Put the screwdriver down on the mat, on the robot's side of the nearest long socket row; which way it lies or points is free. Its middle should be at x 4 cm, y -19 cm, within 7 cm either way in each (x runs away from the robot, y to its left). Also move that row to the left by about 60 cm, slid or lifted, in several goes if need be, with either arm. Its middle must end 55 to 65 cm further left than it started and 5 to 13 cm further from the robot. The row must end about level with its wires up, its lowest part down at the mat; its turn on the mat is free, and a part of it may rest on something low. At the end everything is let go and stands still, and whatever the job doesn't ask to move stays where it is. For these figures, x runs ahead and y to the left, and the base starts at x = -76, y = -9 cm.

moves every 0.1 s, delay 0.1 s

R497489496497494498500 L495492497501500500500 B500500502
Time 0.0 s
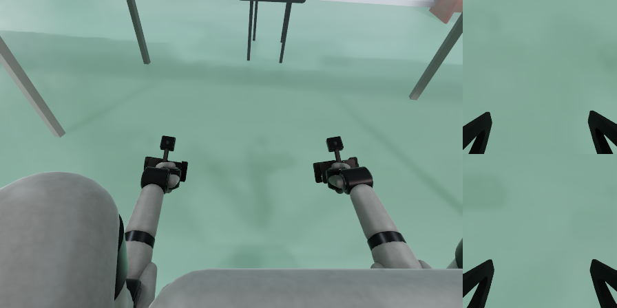C545 R593651383516566573597476501090e583598266 L449651383486565575598520501089e460600264

R495477493493488496500 L490485493502499499500
R495469492493485495500 L483477490504498499500
R497470492492485494500 L480476487504499499500
R495472490491485494500 L481474485503499498500
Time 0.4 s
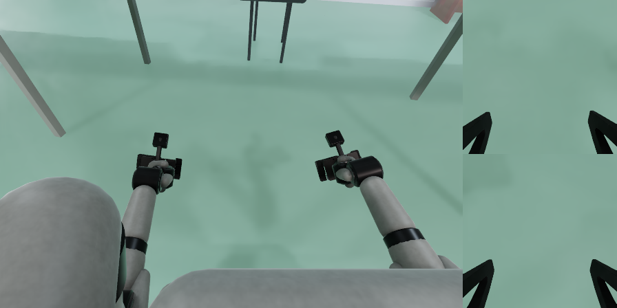C545 R591643380508573568594472520090e591595265 L443643380486560579598519503089e458601260

R495470491492485494500 L479472484503499498500
R496468492493485494500 L479470485505499498500
R495470490492485495500 L479471485505499498500e496503482
R496471489491485495500 L480473484504499498500
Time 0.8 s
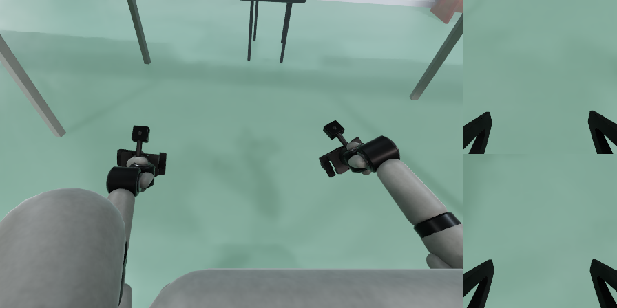C545 R588630375498581558584469545090e605583267 L433628374485554583598516507089e454602251

R496470489492485494500 L482472485504499498500
R497469489492485494500 L481471485504499498500
R496470488492485494500 L480471485504499498500
R496470487492485494500 L481471486504499498500
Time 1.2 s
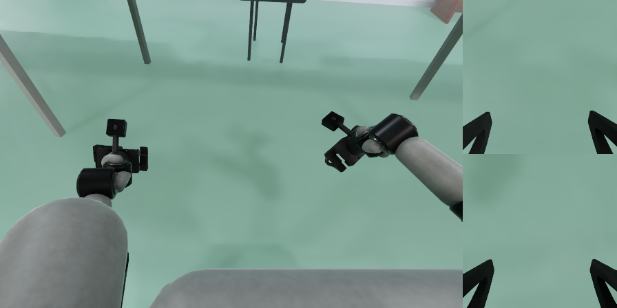C545 R585619370493588547570470565090e615567270 L424615368484548586599513510089e453602246

R496470486492485494500 L482471486504499497500
R496471486492486494500 L482470486505499497500
R497470487492486494500 L481470486505499498500
R494466485493485494500 L482471487504499498500
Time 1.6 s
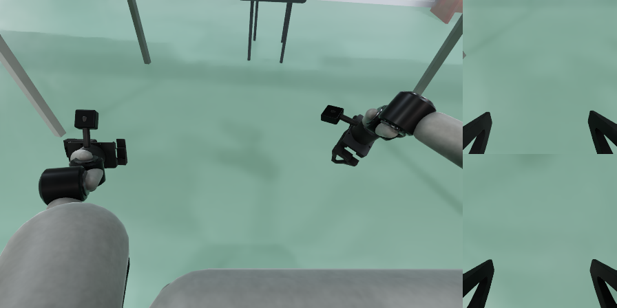C545 R583610364491593535555476580090e620552271 L416604363484543589599510513089e452602243

R494461482493485494500 L482470487504499498500
R492456477493485495500 L482469487505499497500
R492454473493486495500 L482469487505499497500
R492454470493486494500 L482469488505499497500e492495499
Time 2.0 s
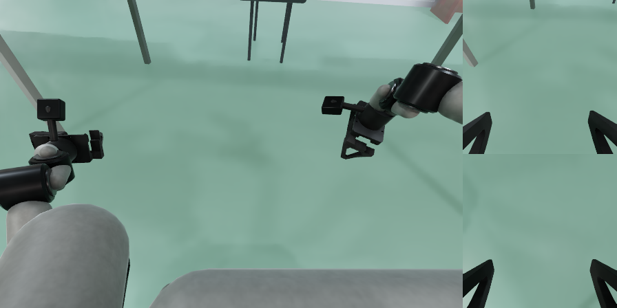C545 R579594355491597522536483592090e622535270 L407592357483537591598507516089e451601242

R491456467493485494500 L483467489506500498500e491494500
R491457466493485495500 L481468489505499499500
R492459465493486495500e497456479 L483470489504499498500
R493465467493488495500e494460480 L486473491504500498500
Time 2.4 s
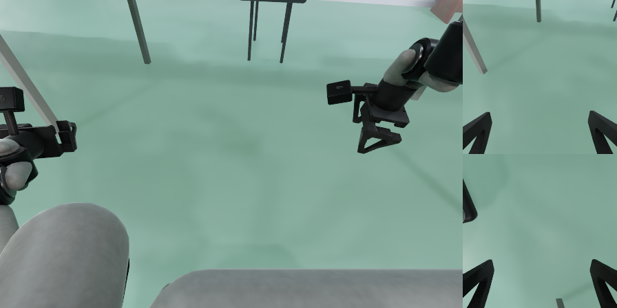C545 R575578341494599510515491598090e623519264 L399579351482531593598503518089e449599242

R493465470494489495500 L487474492504500498500
R493469476496490496500 L490479494504500498500
R494476478496491497500 L490481494503500499500
R498487487498495498500 L495490497e493496500
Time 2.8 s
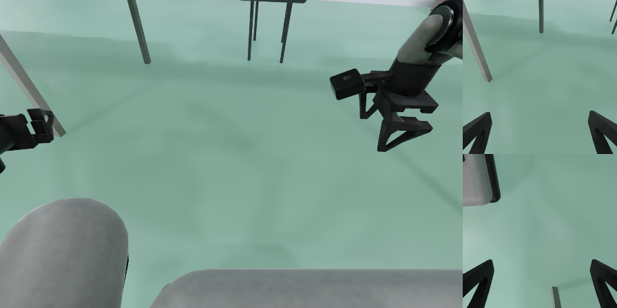C545 R572566330499600501501499600090e621508258 L394569348482526595598501518089e447598244

R500495495e497491494 L498495500
R500500498e497494497
R500498501
R499498503
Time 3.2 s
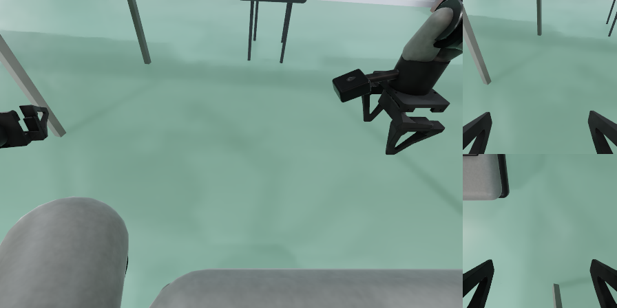C545 R572566328500600500500500600090e621506256 L394569348483526595599501517089e446597243

hold
hold
R500494500e500493500 L500493500e501494501
R500486500e500486500 L500486500e501487501
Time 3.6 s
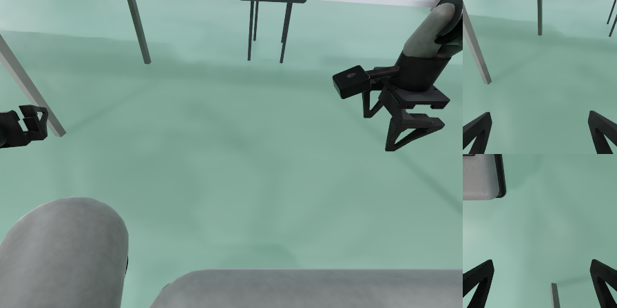C545 R572565329500600501499499600090e620505256 L394569348483527595598500517089e445596244

R501481501e501481501 L499480500e502480500
R500478500e501477502 L500477500e503476499
R500479498e501476501 L500477500e502476499
R500478499e500477500 L500478500e502478499
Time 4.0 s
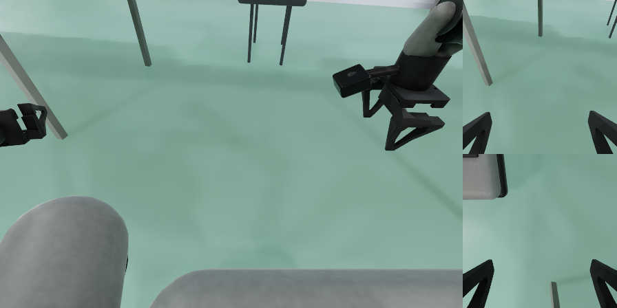C545 R572565329500600501499499600090e620506256 L394568348483526595598500518089e445597244

R501478500e501478501 L501479500e503478499
R501478499e501476502 L500477500e503475499
R500478499e500476501 L500477500e502476499
R500478499e500477500 L500478500e501478499
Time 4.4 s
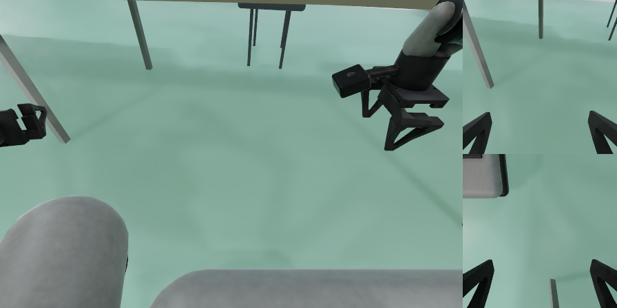C545 R572564329500600501499499600090e620506256 L394568348483526595598501518089e445596244

R502478501e501478501 L501480501e502478499
R501479499e501477502 L500478500e503476499
R500479498e500476501 L500477499e502476499
R500477499e500477500 L501479500e502478499
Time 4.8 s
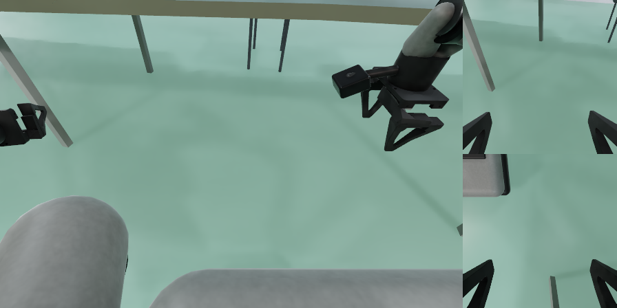C545 R571565329499600501498499600090e620506256 L394568348482526595598501518089e445597244

R501477500e500477500 L501480500e501479499
R502478500e501478501 L501480500e502478499
R502479500e501476502 L500477500e503476499
R501479499e500476501 L499477500e502476499
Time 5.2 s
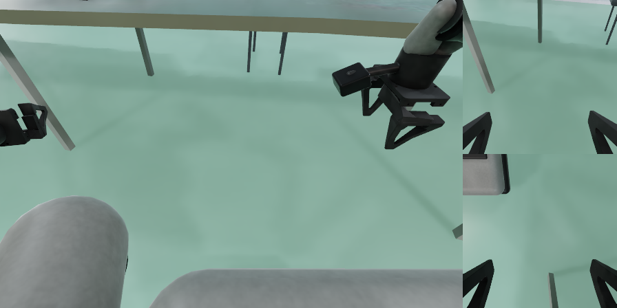C545 R572564329500600501499499600090e620506256 L394568348483526595598500518089e445597244

R501478500e501477501 L500479500e503477499
R500477500e501476502 L500477500e504475498
R501479498e501476501 L500477500e503475499
R500478499e500477500 L501478500e502477499
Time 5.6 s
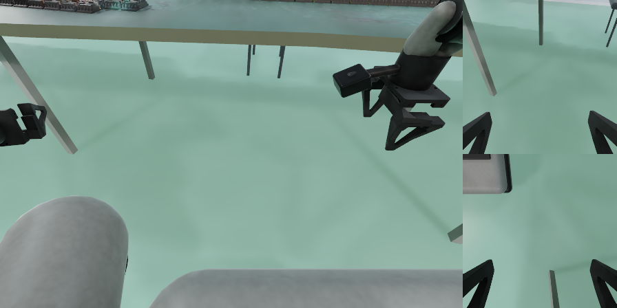C545 R572565329499600501499499600090e620506256 L394568348482526595598501519089e445597244

R501478500e500478500 L501479500e501478499
R501478500e501478501 L501480500e502478499
R501478499e501477501 L500478500e503476499
R500479498e500476501 L500477500e502476499
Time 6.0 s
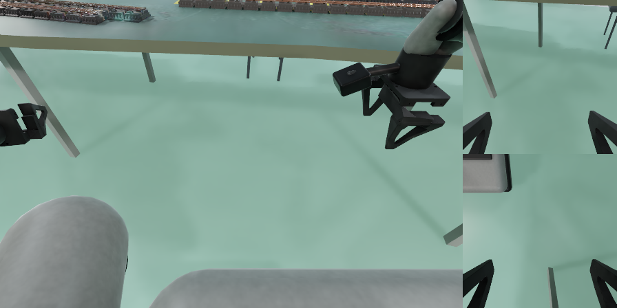C545 R572565329499600501499499600090e620506256 L394568348482526595598501518089e445597244

R501478499e500477500 L500478500e501478499
R501477500e500477500 L501479500e501479499
R501478500e500478501 L501480500e503478499
R502478499e501476502 L500478500e503476499
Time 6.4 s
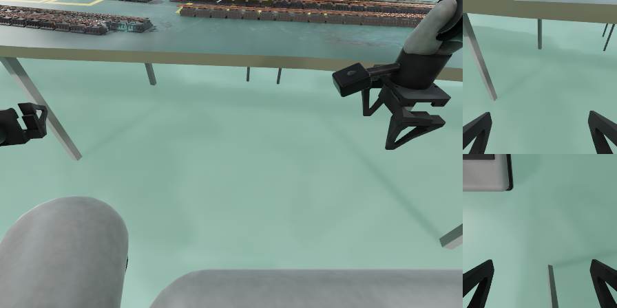C545 R572564329500600501498499600090e620506256 L394568348482526595598501518089e445597244

R502478499e500476501 L500478500e502476499
R501478499e500477501 L500478500e501478499
R501478499e500478500 L501480500e501479499
R501479500e500478501 L501480500e503478499
